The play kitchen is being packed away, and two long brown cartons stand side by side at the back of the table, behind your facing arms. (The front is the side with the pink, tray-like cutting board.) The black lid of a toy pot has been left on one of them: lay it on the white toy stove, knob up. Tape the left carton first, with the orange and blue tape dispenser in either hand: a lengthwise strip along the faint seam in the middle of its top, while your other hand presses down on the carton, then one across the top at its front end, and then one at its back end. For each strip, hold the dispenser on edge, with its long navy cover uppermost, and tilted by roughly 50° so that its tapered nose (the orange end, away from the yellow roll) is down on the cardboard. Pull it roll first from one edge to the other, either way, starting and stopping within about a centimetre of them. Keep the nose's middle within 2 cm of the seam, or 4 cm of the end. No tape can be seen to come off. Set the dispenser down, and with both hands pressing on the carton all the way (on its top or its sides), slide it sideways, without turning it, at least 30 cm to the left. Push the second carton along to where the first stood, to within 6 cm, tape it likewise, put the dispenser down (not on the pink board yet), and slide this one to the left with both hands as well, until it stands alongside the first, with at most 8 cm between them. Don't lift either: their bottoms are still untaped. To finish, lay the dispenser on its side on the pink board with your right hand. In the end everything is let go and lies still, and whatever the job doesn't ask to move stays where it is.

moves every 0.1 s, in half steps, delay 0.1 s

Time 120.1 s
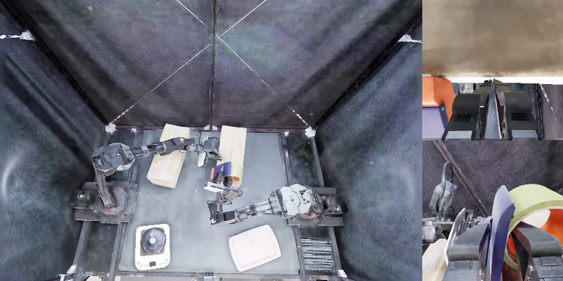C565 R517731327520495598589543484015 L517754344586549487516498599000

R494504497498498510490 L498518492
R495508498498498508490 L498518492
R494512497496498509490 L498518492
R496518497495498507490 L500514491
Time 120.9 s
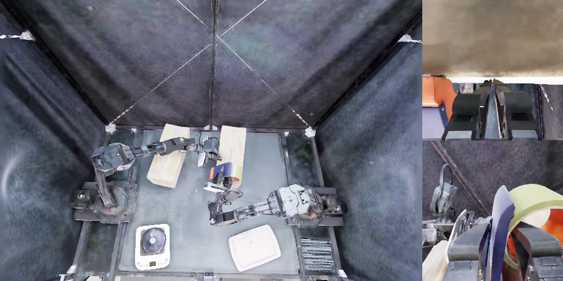C565 R517731327521493598587547485015 L517754344586549487516498599000

R495516498493498504490 L500518491
R495514498493498504490 L499516489
R495514498493498504490 L498516492
R495514498493498504490 L498516492
R495514498493498504490 L500518491
R495514498493498504490 L500518491
R495514498493498504490 L498518492
R495514498493498504490 L500516491
R495514498493498504490 L498516492
R495514498493498504490 L498516492
R495514498493498504490 L500516491
R495514498493498504490 L500518491
R495514498493498504490 L498516492
R495514498493498504490 L499516489
R508512502495498503490 L500516491
R520510503496500502490 L500518491
R540510499 L499516489
R557510492497502499490 L499516489
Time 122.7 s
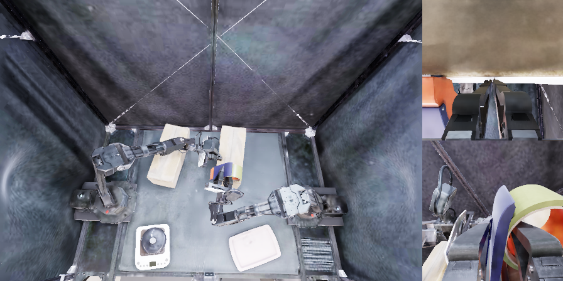C565 R519732327520492598587548486016 L517754344586549487516498599000

R576510484496504497490 L499516489
R587508481498506496490 L498518492
R564506484496506497490 L498518492
R566506483496506497490 L498518492
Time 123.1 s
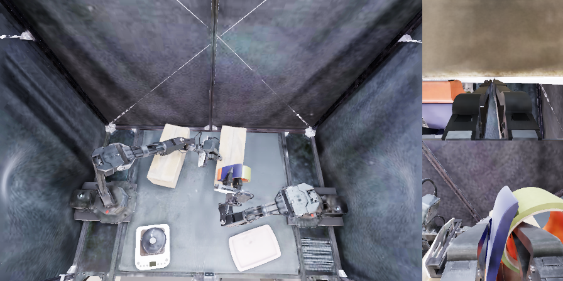C565 R531732326522490597587548486017 L517754344586549487516498599000

R575506480 L498518492
R560504484 L498518492
R563506482 L499516489
R575506483 L498518492
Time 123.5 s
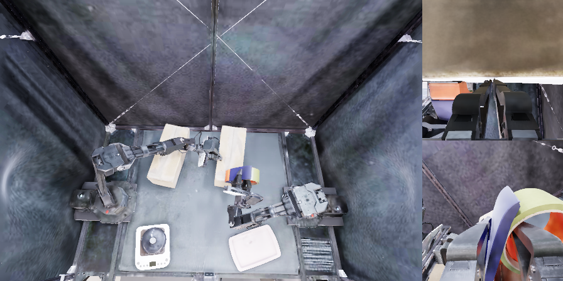C565 R539733324523489597587547485018 L517754344586549487516498599000

R560506486 L498518492
R557506488 L498516492
R560506488 L498518492
R557504488 L498518492
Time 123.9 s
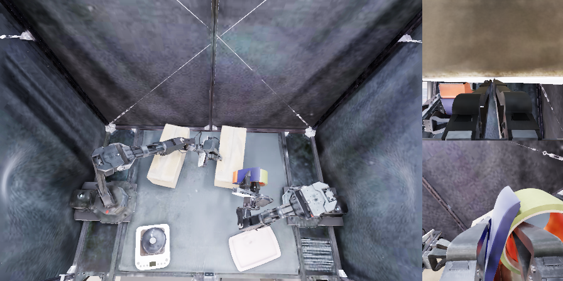C565 R550733322522489597587548486018 L517754344586549487516498599000

R546506489 L498516492
R530496493 L498516492
R518486495 L498518492
R509458495 L498518492
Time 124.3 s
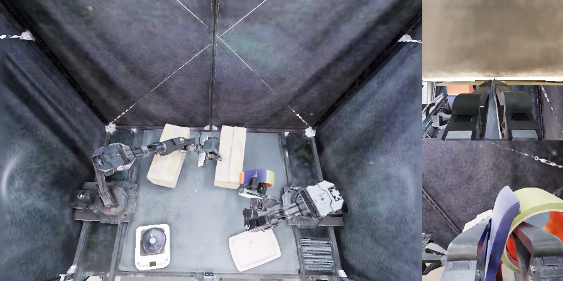C565 R555733321523490597588545483017 L518754344586549487516498599000

R504432495 L498518492
R500420534502498508485 L498518492
R494416574502496512485 L498518492
R491438593500496513486 L498516492
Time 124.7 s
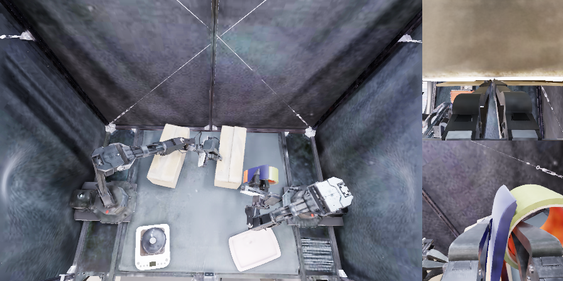C565 R555723326523490597589542483015 L518754344586549487516498599000

R490458592500496513490 L499516494
R485472583501494511490 L498516492
R489478556502496508490 L498518492
R489480556503496510490 L498516492
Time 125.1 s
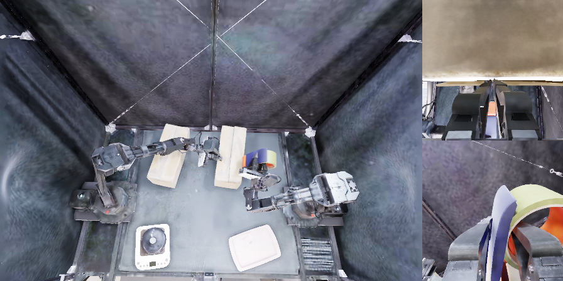C565 R554719342523491597589542482015 L517754344586549487516498599000

R482482564503494510490 L498516492
R480482577501494511490 L498518492
R485482556501496511490 L498516492
R476484553503496510490 L498520492
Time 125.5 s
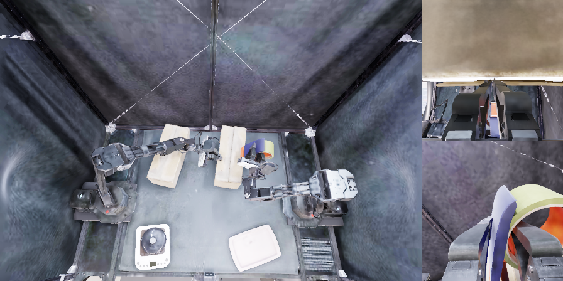C565 R553719353522492597589542483015 L517754344586549487516498599000

R470486562503494510490 L498516492
R466486577503496510490 L498516492
R476486556503496510490 L498516492
R470486555503496510490 L498516492
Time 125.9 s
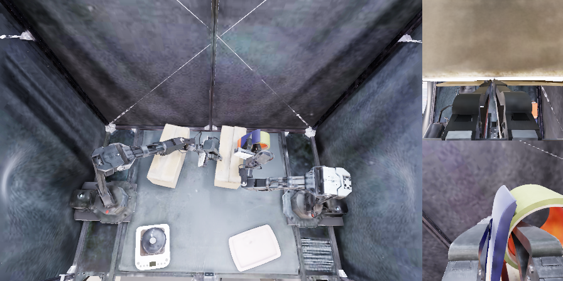C565 R550721365522493597589542483015 L517754344586549487516498599000

R461486559505494509490 L498518492
R457486573505496509490 L498518492
R470482555505496509490 L498518492
R462482552504496512490 L498518492
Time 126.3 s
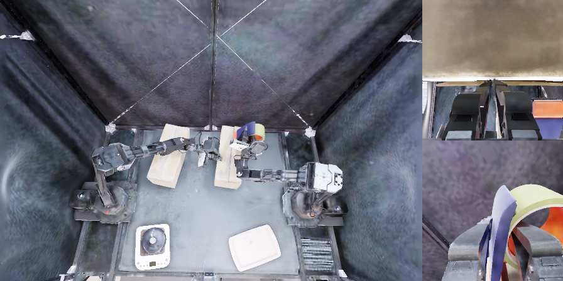C565 R545722374520493598590542484015 L517754344586549487516498599000

R452486555506494511490 L498518492
R446484565506494511490 L499514494
R463480549506496511490 L498518492
R456478544506496511490 L498518492
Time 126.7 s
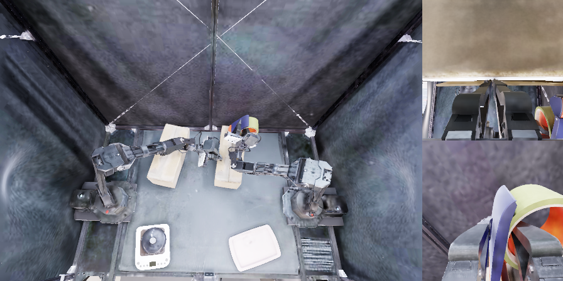C565 R539725385519493598590542485015 L517754344586549487516498599000

R440482546505496509490 L498518492
R434482547506496511490 L498516492
R449478536506496511490 L498516492
R470482521507496512490 L498516492
